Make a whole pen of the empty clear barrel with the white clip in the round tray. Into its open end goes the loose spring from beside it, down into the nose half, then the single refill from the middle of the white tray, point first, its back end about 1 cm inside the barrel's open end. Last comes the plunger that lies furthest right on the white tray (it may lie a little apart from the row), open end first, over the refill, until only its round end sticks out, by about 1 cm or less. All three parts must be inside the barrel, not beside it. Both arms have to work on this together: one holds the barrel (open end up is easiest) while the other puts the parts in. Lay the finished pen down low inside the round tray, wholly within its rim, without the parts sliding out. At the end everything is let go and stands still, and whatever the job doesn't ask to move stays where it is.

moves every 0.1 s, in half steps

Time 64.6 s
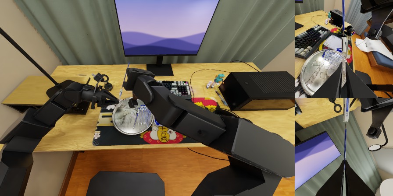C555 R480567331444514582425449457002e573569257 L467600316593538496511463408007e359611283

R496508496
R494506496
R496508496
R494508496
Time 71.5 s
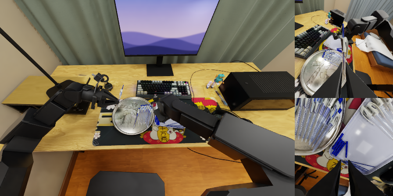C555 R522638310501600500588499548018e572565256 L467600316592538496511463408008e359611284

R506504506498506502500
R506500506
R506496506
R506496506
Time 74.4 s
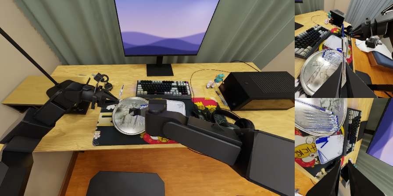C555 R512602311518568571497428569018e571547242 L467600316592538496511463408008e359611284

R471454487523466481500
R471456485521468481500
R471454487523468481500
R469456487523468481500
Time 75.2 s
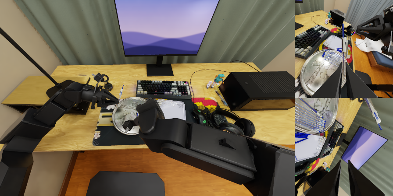C555 R502589310497542591453419536018e572545238 L467600316592538496511463408008e359611284

R471474487519470483500
R471474489521468481500
R472476491521468481500
R474480491519470483500
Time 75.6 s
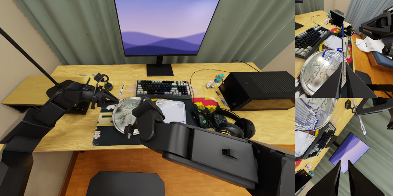C555 R496584310481531593438423513018e573546237 L467600316592538496511463408008e359611284

R472480493521470483500
R470484495519470483500
R470494499517472481500
R470496501517472481500e509524514
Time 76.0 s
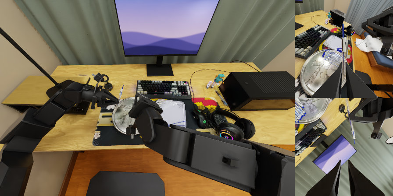C555 R490580311466521592428432489018e574548237 L467600316592538496511463408008e359611284

R468498503517470481500e511526518
R470498507517470485500
R473500515517472485500
R471502523517472483500
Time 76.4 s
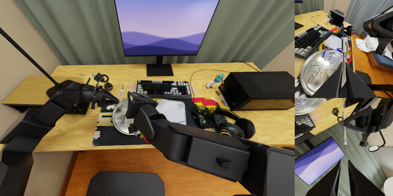C555 R482579313447514584426445463018e574551241 L467600316592538496511463408008e359611284

R476510537510486490500
R478510541502498496500
R469508533502496496500
R473502527504496496500
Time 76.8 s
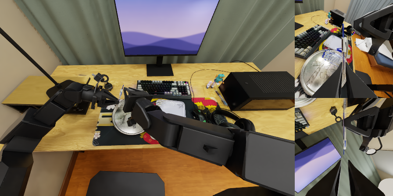C555 R478580319444513582426448458018e571552247 L467600316592538496511463408008e359611284

R487506523
R487504519
R487504515
R487504515
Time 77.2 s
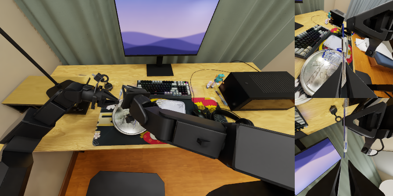C555 R476580323444514582426448458018e569551250 L467600316592538496511463408008e359611284

R490504510
R490504510
R491502512
R491504512
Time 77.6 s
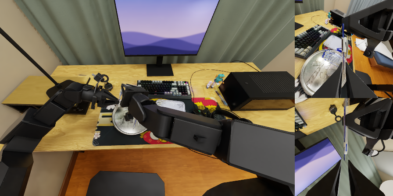C555 R475581325444514582426448458018e567551252 L467600316592538496511463408008e359611284

R492502506
R494504502
R496502500
R496502500
R496502500
R496502500
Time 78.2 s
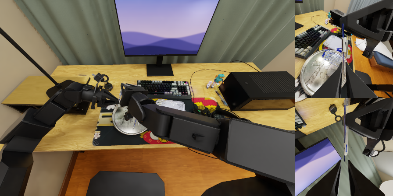C555 R474581325444514582425448458018e567551252 L467600316592538496511463408008e359611284

hold
hold
hold
hold
R500500500500498500488
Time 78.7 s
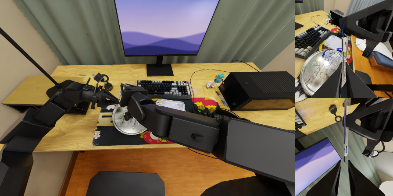C555 R474581325444514582425449457015e566551253 L467600316592538496511463408008e359611284

R500500500500498500488
R502500502498500500494
R502498502500502500505
R502498500500500500505
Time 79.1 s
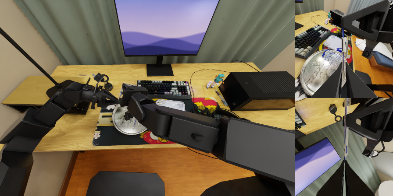C555 R474581325444514582425449457001e566551253 L467600316592538496511463408008e359611284

R500498498500500500505
hold
R500496500
R500494500
R502492500
R502490502
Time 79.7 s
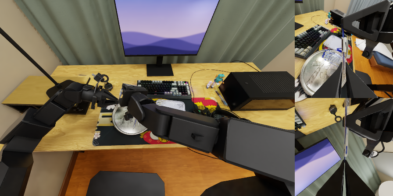C555 R474581325444514581425449457002e566551253 L467600316592538496511463408008e359611284

R504488504
R504488504
R504490502
R502488502
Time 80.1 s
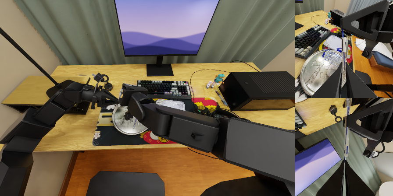C555 R474581326444515581425449457002e566551253 L467600316592538496511463408008e359611284

R502488502
R502490502
R502490502
R502490500
R500492500
R500496498
hold
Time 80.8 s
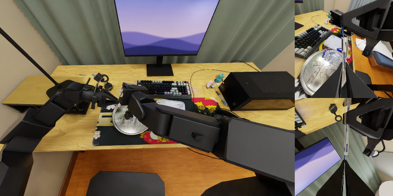C555 R474580326444514582425449457002e566551252 L467600316592538496511463408008e359611284

hold
R498498498
R498496498504500498500
R500496498
R500496498506500498500
hold
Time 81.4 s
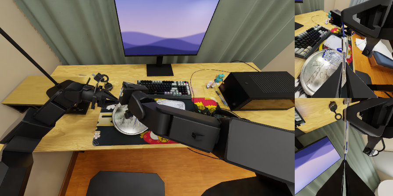C555 R475579326445512582425450457002e566551252 L467600316592538496511463408008e359611284

hold
hold
hold
hold
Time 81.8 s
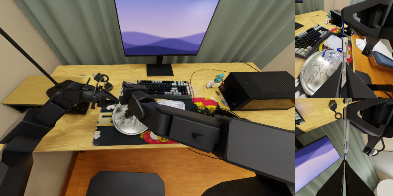C555 R475579326445512583425451457002e566551252 L467600316592538496511463408008e359611284

R498504498
R500504498
hold
hold
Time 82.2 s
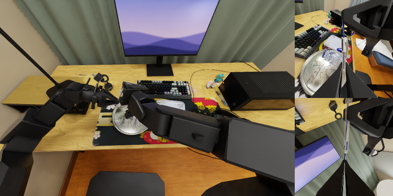C555 R475579326445512582425451456002e566551252 L467600316592538496511463408008e359611284

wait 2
R498504498
R498506498
R496508496
R496510498
R496512496
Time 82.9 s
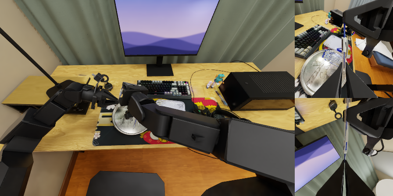C555 R474579325445511583425451456002e566551252 L467600316592538496511463408008e359611284

R496512496
R494514496
R494514498
R492518498
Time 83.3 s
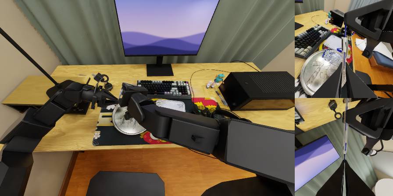C555 R474579325445510583424452456002e566551252 L467600316592538496511463408008e359611284

R492520496
R492522496
R492522496
R492520496
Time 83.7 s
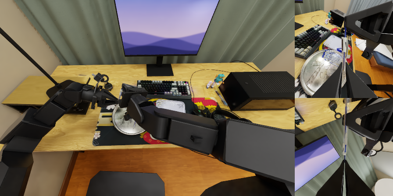C555 R474580324445510583424452456002e566551253 L467600316592538496511463408008e359611284

R492518498
R494516498
R494516498
R494516498
R494516498
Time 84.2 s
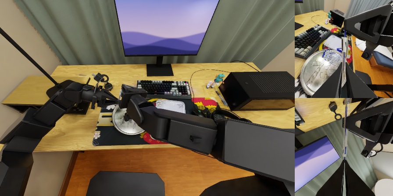C555 R473581324445510583424452456002e566551253 L467600316592538496511463408008e359611284

R496510500
R498506500
R498504500
hold
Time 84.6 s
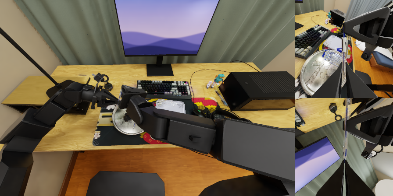C555 R473582324445511583424452456002e566551254 L467600316592538496511463408008e359611284

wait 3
R502496502
R504492504
R506490506498500500500
R508484510
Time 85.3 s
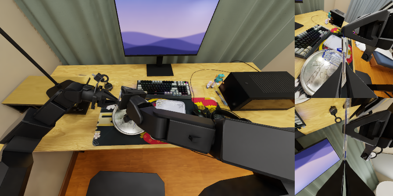C555 R472583324444513581425451456002e566551254 L467600316592538496511463408008e359611284

R510482510
R510482508
R508484506
R508484506
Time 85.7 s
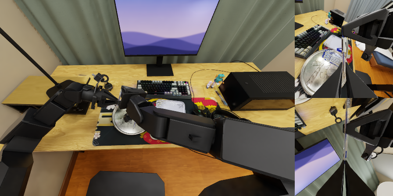C555 R473583324444514581425451456002e566551254 L467600316592538496511463408008e359611284

R506488506
R504488504
R504490502
R504492500
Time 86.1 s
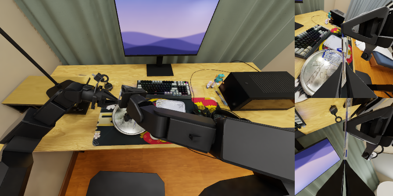C555 R473583325444513582425451456002e566551254 L467600316592538496511463408008e359611284

R504494500
R502494500
hold
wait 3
R502496502498500504500
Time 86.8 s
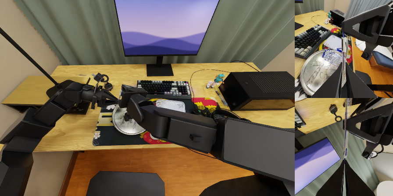C555 R473582325444513582425451456002e566551253 L467600316592538496511463408008e359611284

R504492504498502506500
R506492506
R504496506
R502502504
